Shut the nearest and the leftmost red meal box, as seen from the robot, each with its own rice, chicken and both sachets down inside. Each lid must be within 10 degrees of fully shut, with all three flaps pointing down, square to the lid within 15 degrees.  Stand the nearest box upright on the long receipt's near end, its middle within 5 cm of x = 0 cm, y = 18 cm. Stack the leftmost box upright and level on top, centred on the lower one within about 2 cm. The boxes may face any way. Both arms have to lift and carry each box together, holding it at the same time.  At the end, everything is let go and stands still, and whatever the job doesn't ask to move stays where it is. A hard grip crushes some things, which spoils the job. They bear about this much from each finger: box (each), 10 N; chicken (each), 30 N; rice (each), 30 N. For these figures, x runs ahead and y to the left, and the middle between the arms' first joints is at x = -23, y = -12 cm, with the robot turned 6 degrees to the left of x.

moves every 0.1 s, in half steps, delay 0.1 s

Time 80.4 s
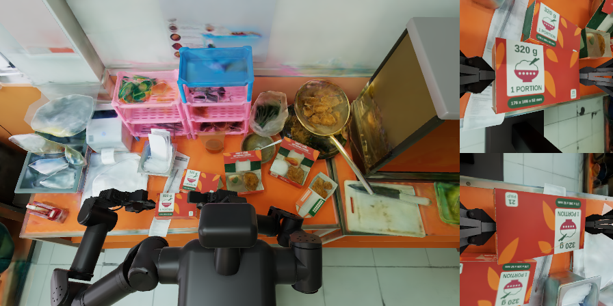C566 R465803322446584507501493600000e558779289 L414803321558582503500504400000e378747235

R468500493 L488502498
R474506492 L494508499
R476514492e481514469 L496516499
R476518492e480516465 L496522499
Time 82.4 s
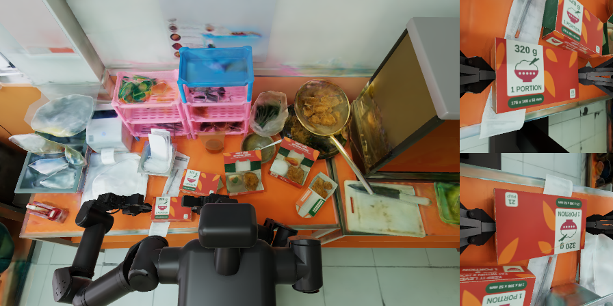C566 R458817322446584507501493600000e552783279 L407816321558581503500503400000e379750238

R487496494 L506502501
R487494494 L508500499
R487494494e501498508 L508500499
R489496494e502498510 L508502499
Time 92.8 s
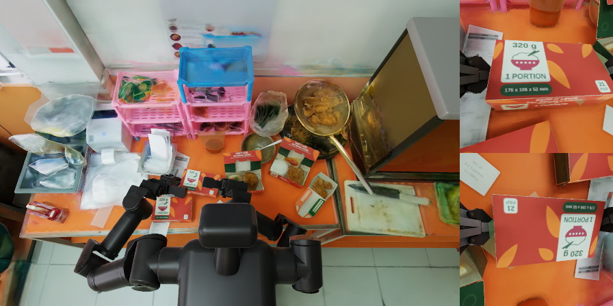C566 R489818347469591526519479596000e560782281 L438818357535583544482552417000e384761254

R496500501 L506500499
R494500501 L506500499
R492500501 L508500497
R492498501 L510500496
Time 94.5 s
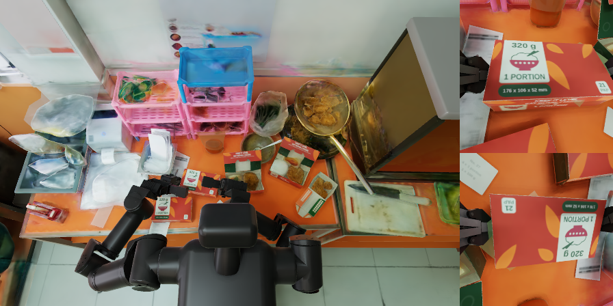C566 R488819347470592526520479596000e559782282 L438818358534583545482553417000e384762254

R494478499 L507482495
R494474499503498504500 L507478495
R494462499503498506500 L507468493
R493454497503498508500 L507458491
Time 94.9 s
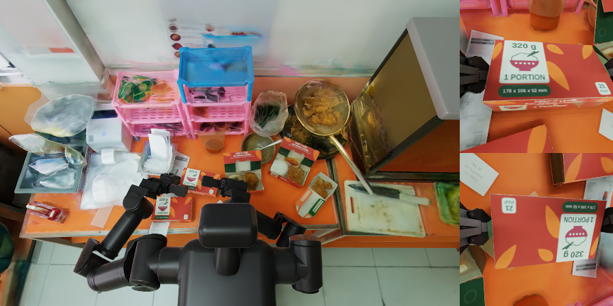C566 R488815347469591526520480596000e559782283 L438814357534583545482552417000e384761254

R492448499504498510500 L507454491
R493450495504496510500 L506454489
R493448493503496506500 L510454486
R495448493 L508454485
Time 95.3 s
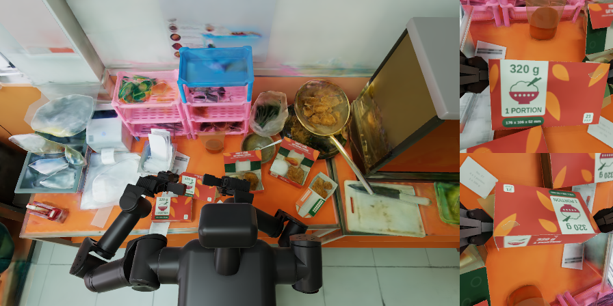C566 R488806346464589527520479596000e561781285 L438805357534583545483553417000e382759254

R493468497 L506474489
R494488499 L507492493
R495498497 L509502493
R495498497 L509502493
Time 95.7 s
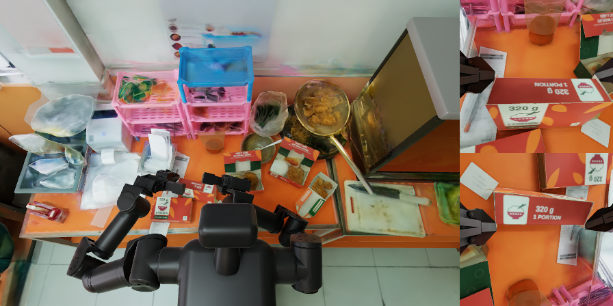C566 R488801346463589527520479596000e561779289 L438800356534582546482553417000e381757254

R495498497 L509502493
R495498497 L509502493
R495498497 L509502493
R495498497 L509502493
R496498501 L510502496
R499500506 L509504503
R501502516 L512506510
R501504520 L512508514
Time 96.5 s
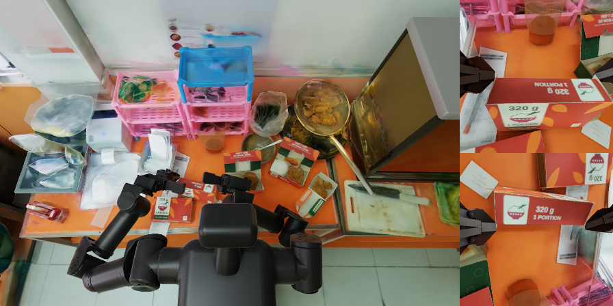C566 R488801347463589527519479596000e561779289 L438800357534583545482553417000e381758255

R500502514 L512506510
R500502512 L511506508
R500504512 L512506510
R500506514 L512508510
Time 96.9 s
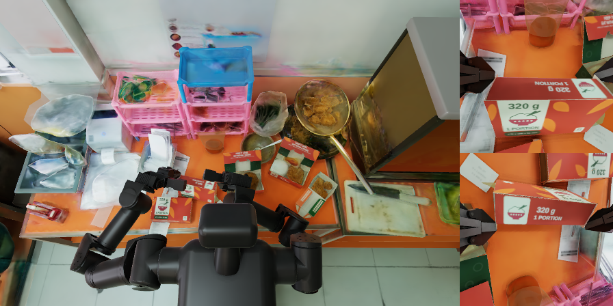C566 R489802350463589527519479596000e561779289 L438801360534583545483553417000e382759258

R500504510 L511506506
R499504508 L509506505
R497504509 L509506505
R497506509e506494509 L509508507
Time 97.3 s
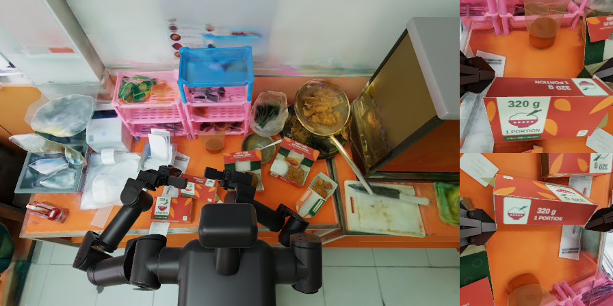C566 R489803353463589527519478596000e561779289 L439802363534582545482553417000e383760260

R497506509e508494511 L509508505
R499504506 L511506502
R499502504 L511506502
R498504502 L510506500500502500500
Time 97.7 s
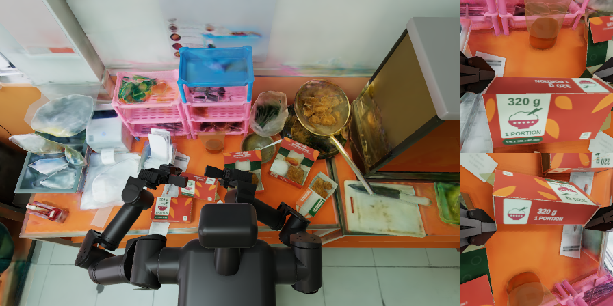C566 R489804355463589528520479596000e562778290 L439803364534583545483553417000e384761261

R498504502502500498500 L508508499
R498506500 L508508499500500500500
R496506501501500496500 L508508497
R496506501 L508508497
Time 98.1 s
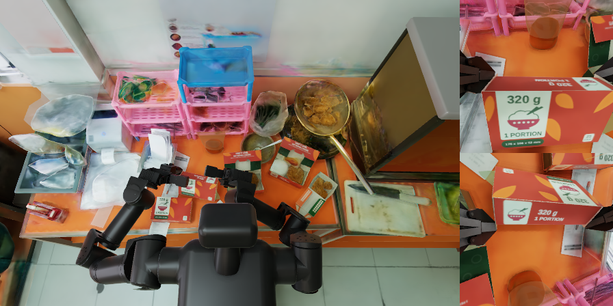C566 R490805356465589529520477595000e562778291 L440804365533582546482553417000e384761262

R496504499501500496500 L508508497
R496504499 L508508497
R495504497 L508508497500500500500
R493504497502498498500 L505508495
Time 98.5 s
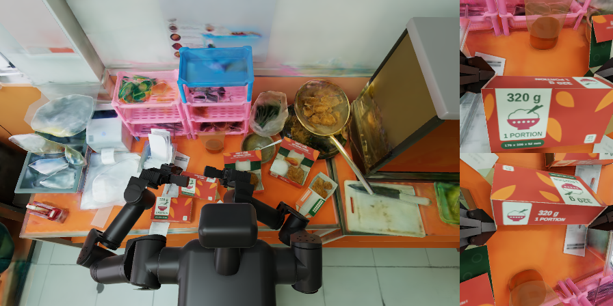C566 R490806356467590530520476595000e561778291 L440804366532582547483554417000e385762262

R493506497 L505508495
R493506495501500496500 L505510495498500500500
R493506495 L505512495
R493506495500498498500 L505510495498502502500
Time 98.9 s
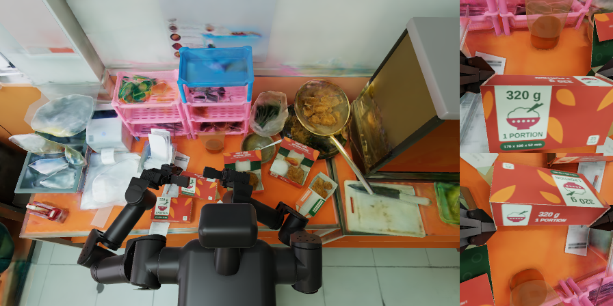C566 R490807356469590532520474594000e561778291 L440805366531582547483554418000e385762262

R493506495502498498500 L505510495
R493506495 L505510493
R493504493 L505508493
R493504493 L505506493
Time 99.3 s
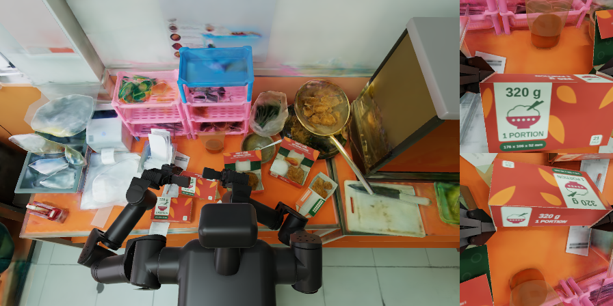C566 R490807357471590533520472594000e561778291 L440806366530583548482554418000e385762262

R493502493 L505506493
R495502493 L505506493
R495502493 L505506493
R493502493 L505506493
R493502493 L505506493
R495502493 L505506493
R493508495499500496500 L505512495500500500500
R493512495501500494500 L505516495
R493512495503500493500 L505518493
R493510495503500493500 L505518493
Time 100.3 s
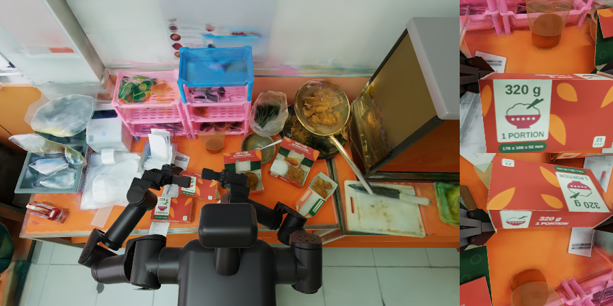C566 R490809357474590534520470593000e560778292 L440807366530582549483555418000e385763262

R493510495 L505518493
R493508497501498496500 L505516493498500500500
R493508497 L505514493
R493508497501500496500e486506488 L505514493
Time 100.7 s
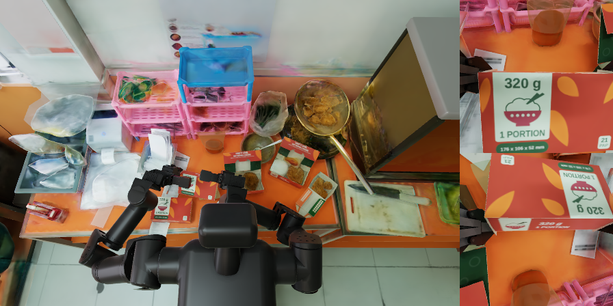C566 R490811357477590536519468593000e559778292 L440809366529582549483555418000e386763262

R493508497e486508486 L505512493
R493508495500500498500 L507512493498500500500
R495506497 L507512493
R495504497502500498500 L507512493
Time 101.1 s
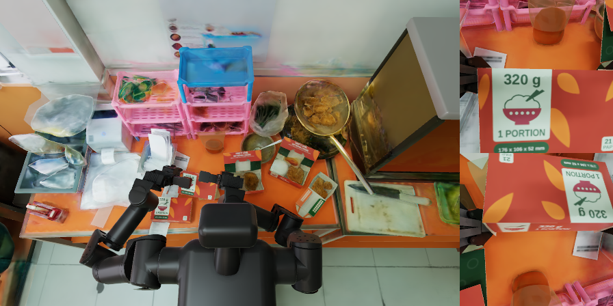C566 R490812357479591537519466592000e557778290 L439810367528582549483555418000e386763262

R495504497 L505510493500502500500
R495506495 L505512493
R495506495502500498500 L505512493
R493506495 L505512493
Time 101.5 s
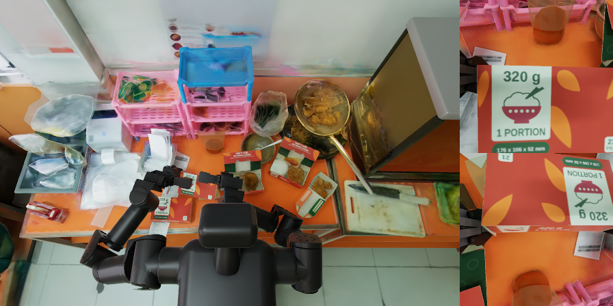C566 R490813357481590539519465592000e556779290 L440811367528582550483555418000e386764262

R493506497e488506488 L505512493
R495506497500500498500e488506488 L505510493
R495506495 L505512493498500500500
R495506497 L505512493
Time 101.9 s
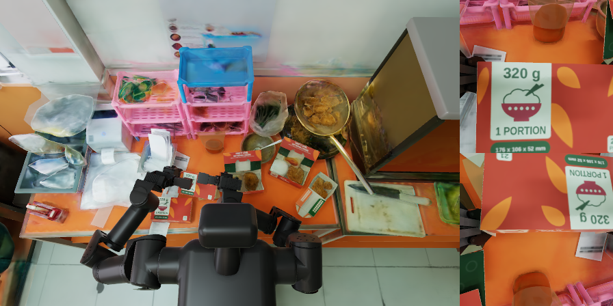C566 R490814357483590539519464591000e555779288 L440812367528582550483555418000e387764262

R495502497 L505508493
R495500497 L505506495
R495500497 L505506495
R495500497 L505506495
R495500497 L505504495
R496498499 L505504495
R496498499 L505504495
R496498499 L505504495
R493506495506500497500 L505512491502502500500
R493514491509500494500 L502520488506502499500
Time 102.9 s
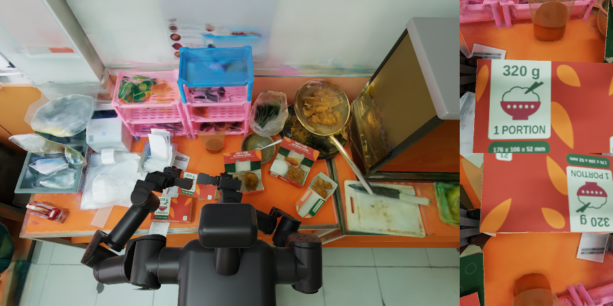C566 R490815357483590540519463591000e555780288 L440813366527582550483555419000e387764261

R491522483511500494500 L501526482506502499500
R491524481511500494500 L500530478506500499500
R491522481509500494500 L501528480504500497500
R492520485507500495500e484512466 L503526481504502497500
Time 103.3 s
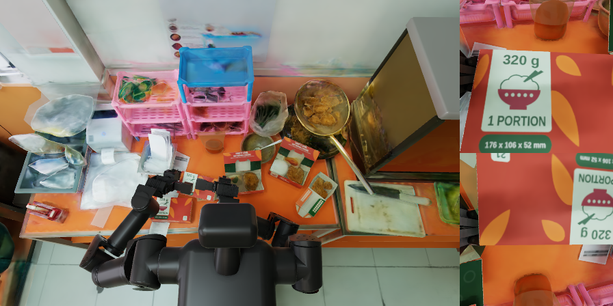C566 R489818355488587548518455587000e553781284 L439817365527579556484561422000e387764258

R494512491e487510472 L502516489
R499508492 L501510494
R502502500 L500502498
R504500501 L496500501
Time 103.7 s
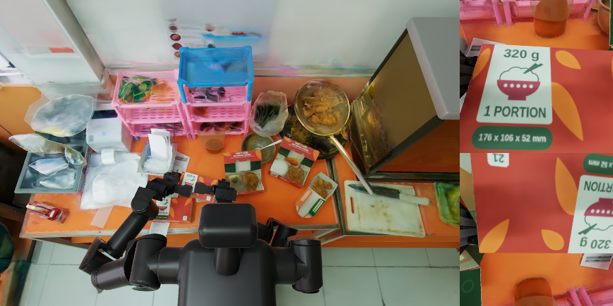C566 R489821353489586549517453586000e552783280 L439819364528577557484562423000e386764256

R507482491 L492486489
R507468483 L491472479
R506458477498500502500 L483464468496500503500
R506454475497498505500e506504485 L478462463
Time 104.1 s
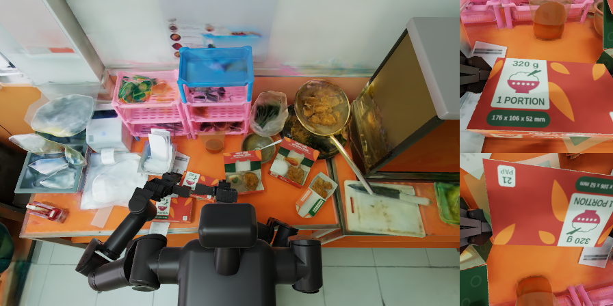C566 R490816351489587549518454587000e553783280 L438815362529578556484562423000e384761254

R503468481495498509500e506508475 L481474471492502501500
R501488482490500514500 L486490476490502502500
R502494486490498514500 L489492483492502501500
R504494489492498511500 L492494485492502501500
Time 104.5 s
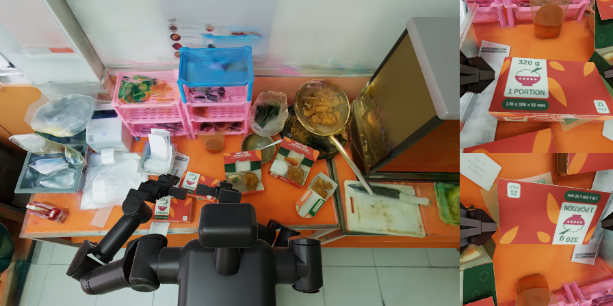C566 R489810346481588544519459589000e554784277 L436810356530580552482558420000e381757251

R505494491493498509500 L492494487492502501500
R503496493495500507500 L494496491
R503498493495500507500 L493496493494500503500
R503500491495500507500 L494498491492500501500
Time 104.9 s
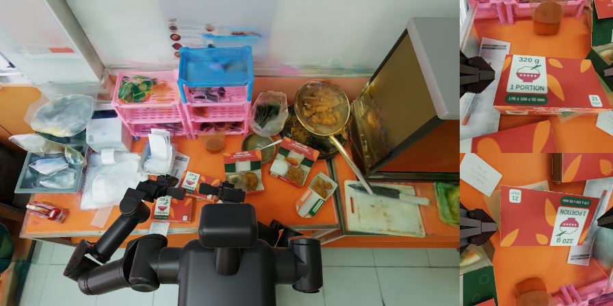C566 R489809344475588540520464591000e557784276 L435809354530583548481554418000e379755251

R505498495495500507500 L495494495
R503498493495498507500 L493494495496502501500
R503498495497500507500 L493498491494502501500
R503498495495500507500 L493498493
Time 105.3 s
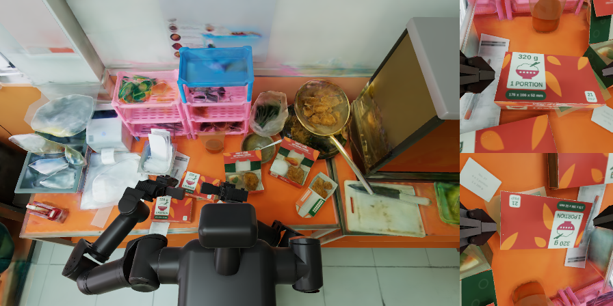C566 R489809343470588537521469593000e558784275 L435808352531584544481551416000e379754252

R503500495495500505500 L495498495496500503500
R506498497497500505500 L495500493
R503500495 L495498497496500501500
R506500499499500504500 L495498497
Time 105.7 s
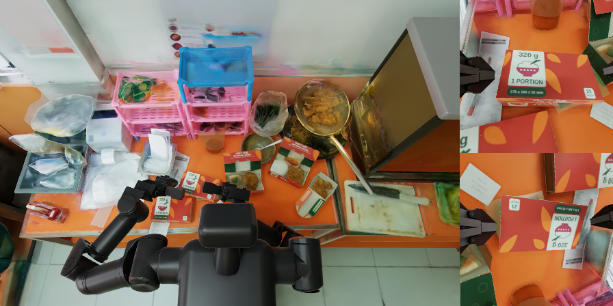C566 R488808342466588534521472594000e559784274 L435808351530586542480549415000e378753252

R504502499 L494498499
R506500499498500502500 L494498499498500500500
R504500497496500503500e509498509 L495498495
R504500497496500503500e511498508 L495498497496502503500
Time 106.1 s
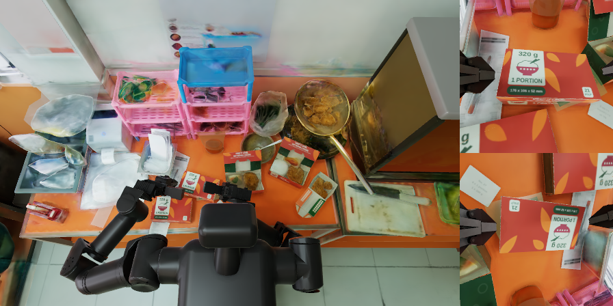C566 R488808341463587532522474594000e560784274 L434807350531586541480547414000e378753252

R502498500498500502500 L495500495
R502498498499500504500 L495498497496500501500
R504498497497500505500 L495498497
R504500497 L493496497498500500500
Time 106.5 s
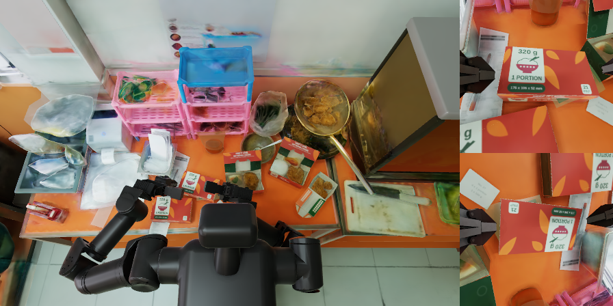C566 R488807340460587530522477595000e561784274 L434807349531587538479545413000e377752252

R504500497496500503500 L493496497
L495500497
R504500499
hold
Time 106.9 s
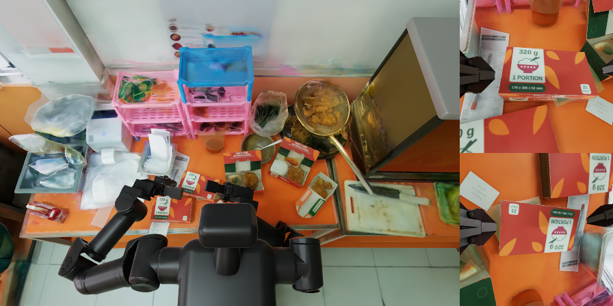C566 R488807340459586529522479595000e561784274 L434806349531587538479545413000e377751252

hold
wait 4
R500512498500502502500 L501510506498504500500
R500522498501504504500 L502520510
R499524494 L503522516500504500500
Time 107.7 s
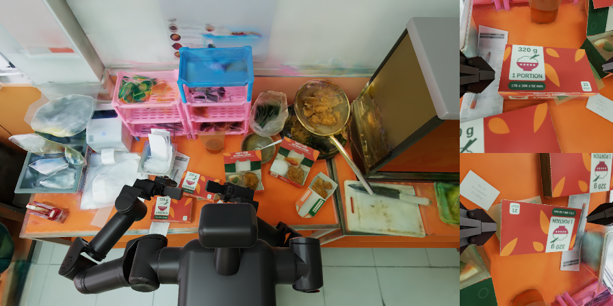C566 R488809340459586529523479595000e561785272 L434808349531588536478544413000e377752253

R497520494501504504500 L504520515502504500500
R497518496 L502516514502504500500
R497518494500504502500 L502514512
R498514498 L502510512500502500500
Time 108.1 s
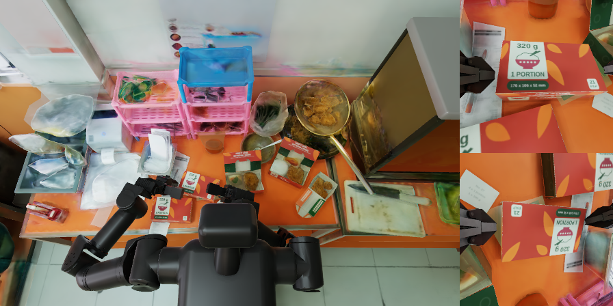C566 R488813339458585531526478594000e561785267 L434812351532588535475544414000e378753255

R496514499e506500501 L506510509
R496512503e509498507 L506510509
R499512504 L505510507
R496512503 L505508507
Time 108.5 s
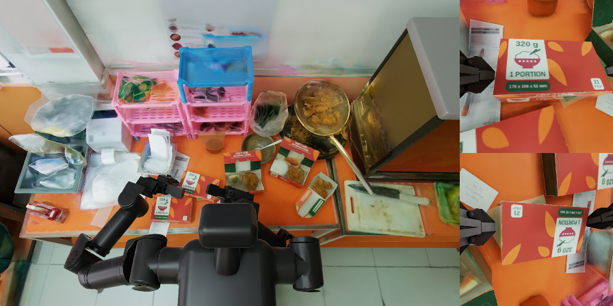C566 R488815339458585532527479594000e562786267 L435814352532588534474543414000e379754257

R498510502 L505508507
R498510502 L505508507
R496508503 L503506508
R496506503e508498511 L503504508
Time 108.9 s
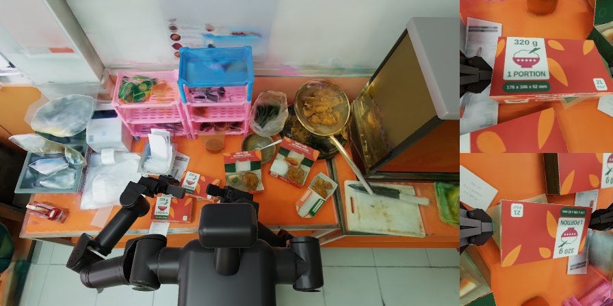C566 R488817340458585532527478594000e562786267 L435816353532588534474543414000e380756258

R496506503e508498513 L503504506
R497504505 L503504506
R494504503 L503504506
R494504503 L503504506
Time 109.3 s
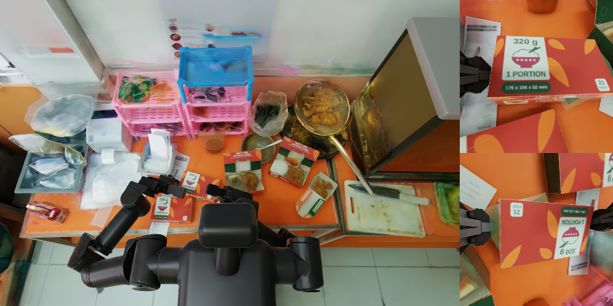C566 R487818340458585532527479594000e562785268 L436817353532588534474543414000e380756258

R494504503 L503502506
R494502503 L505502503
R494500503 L507500503
R492500503e504498514 L506500501
